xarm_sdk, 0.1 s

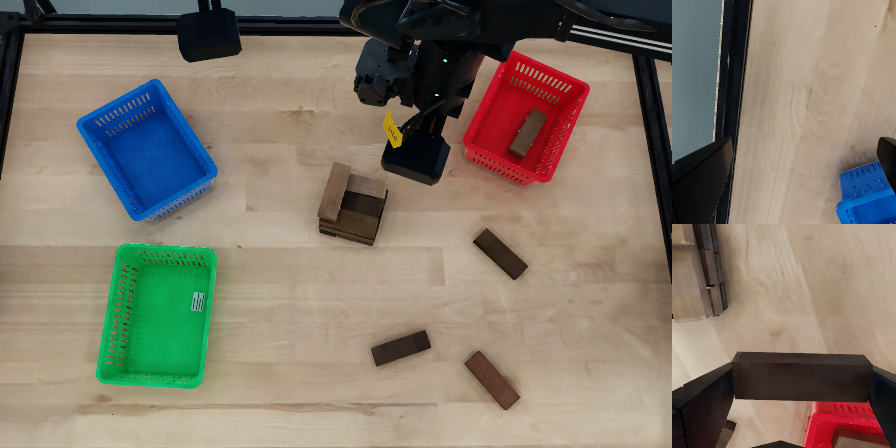R 182 -106 96, 0 -1 -100, 94 -34 0, 68. L 313 145 112, 1 -2 -100, -98 -18 -1, 79. Camera -118 16 708, 29 -3 -96, -1 -100 3
right.set_servo_cartesian([182.1, -106.4, 96.4, 179.8, 0.3, 70.0])
right.set_gripper_position(726)
left.set_servo_cartesian([313.3, 144.7, 111.6, -179.6, -1.0, -79.5])
left.set_gripper_position(842)

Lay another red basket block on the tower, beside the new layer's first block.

right.set_servo_cartesian([138.3, -52.5, 94.2, 180.0, -0.2, 72.0])
right.set_gripper_position(612)
left.set_servo_cartesian([313.2, 144.7, 111.3, -179.5, -1.0, -79.6])
left.set_gripper_position(850)
